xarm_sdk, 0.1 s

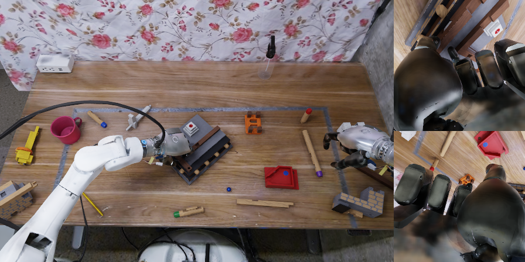R 468 -383 272, -3 26 -96, -99 -11 0, 40, tips 0 -147 240, -1 -199 241, 9 -150 145, 31 -152 139, 49 -153 126. L 532 53 86, 7 -5 -100, 71 -70 8, 20, tips -31 156 224, -30 185 221, -17 159 128, 3 163 122, 21 171 111. Camera 109 -12 1041, 49 1 -87, 2 -100 0
right.set_servo_cartesian([468.2, -382.9, 271.8, -180.0, 15.3, -83.5])
right.set_gripper_position(361)
right.move_thumb(-0.4, -147.0, 240.1)
right.move_index(-0.6, -198.9, 241.5)
right.move_middle(9.1, -149.6, 144.9)
right.move_ring(30.6, -152.3, 138.6)
right.move_little(49.4, -152.6, 125.9)
left.set_servo_cartesian([532.3, 53.2, 85.8, 175.2, -0.5, 45.1])
left.set_gripper_position(176)
left.move_thumb(-30.9, 156.2, 224.0)
left.move_index(-30.0, 184.9, 221.4)
left.move_middle(-17.0, 158.7, 127.9)
left.move_ring(3.1, 162.6, 122.2)
left.move_little(20.6, 170.9, 110.8)

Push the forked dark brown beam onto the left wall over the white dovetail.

right.set_servo_cartesian([468.2, -382.8, 271.9, -180.0, 15.2, -83.6])
right.set_gripper_position(355)
right.move_index(-0.7, -199.2, 241.5)
left.set_servo_cartesian([532.9, 54.8, 108.5, 174.7, -0.8, 45.1])
left.set_gripper_position(204)
left.move_thumb(-30.6, 156.8, 223.7)
left.move_index(-29.9, 184.6, 221.3)
